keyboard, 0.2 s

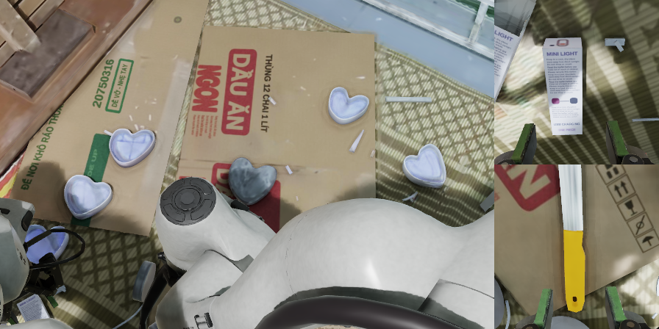R -69 1119 370, 0 100 0, 83 0 -55, 47. L -338 1113 339, 9 98 -15, 84 0 55, 60. Camera 1202, 0 88 48, 100 0 0

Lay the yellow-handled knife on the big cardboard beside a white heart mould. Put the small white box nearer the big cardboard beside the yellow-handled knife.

R> r1 x1 L> x1
